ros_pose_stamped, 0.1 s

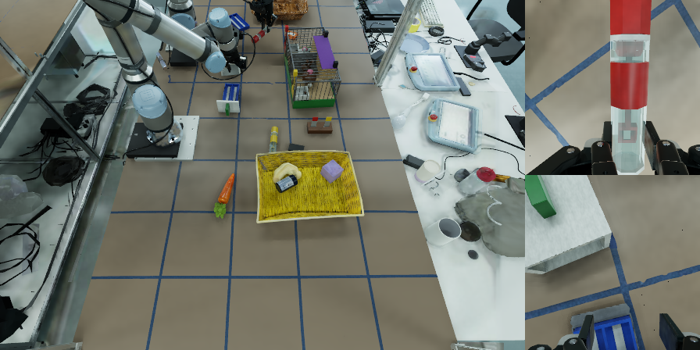R 296 -25 96, 12 23 -97, 97 -25 6, 61. L 442 313 97, -1 -1 -100, -82 58 0, 30. Camera 428 -1120 979, 0 50 -87, 100 0 0
right_pose: {position: {x: 0.2964, y: -0.0249, z: 0.0958}, orientation: {x: -0.781, y: -0.611, z: -0.119, w: 0.055}}
right_gripper: {position: 0.0607}
left_pose: {position: {x: 0.4419, y: 0.3133, z: 0.0973}, orientation: {x: 0.460, y: -0.888, z: 0.001, w: 0.005}}
left_gripper: {position: 0.0303}

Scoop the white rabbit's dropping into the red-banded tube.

right_pose: {position: {x: 0.3268, y: 0.0814, z: 0.1233}, orientation: {x: -0.819, y: -0.502, z: -0.250, w: 0.124}}
right_gripper: {position: 0.0536}
left_pose: {position: {x: 0.4341, y: 0.2676, z: 0.1144}, orientation: {x: 0.441, y: -0.897, z: 0.003, w: 0.001}}
left_gripper: {position: 0.0001}
